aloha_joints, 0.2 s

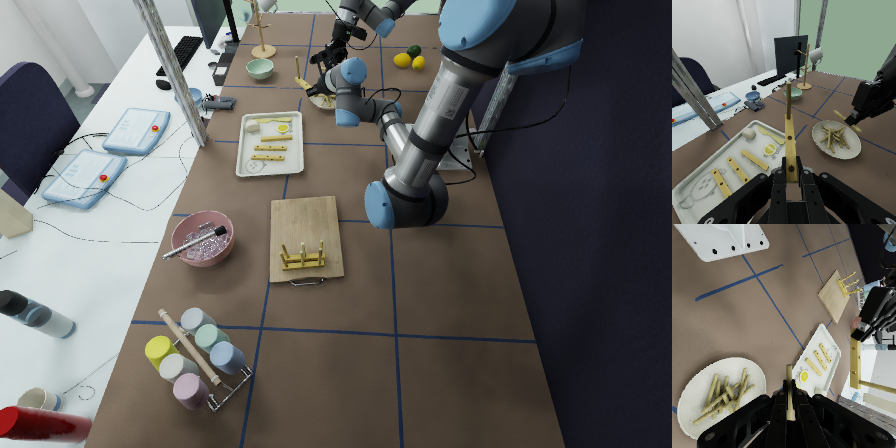R joints 39 -82 115 -49 111 -66, 438 -220 214, 29 48 -83, 54 63 55, 8. L joints -29 -126 -98 -136 -89 -26, 494 -24 246, 48 -61 -63, -79 -62 0, 18. Camera 357 1109 1015, 3 -57 -82, -100 -4 -1
[-0.505, -2.201, -1.714, -2.373, -1.549, -0.448, 0.20, 0.687, -1.436, 2.012, -0.852, 1.933, -1.156, 0.10]

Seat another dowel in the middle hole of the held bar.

[-0.505, -2.201, -1.714, -2.373, -1.549, -0.448, 0.00, 0.702, -1.425, 1.967, -0.608, 1.906, -0.707, 0.00]
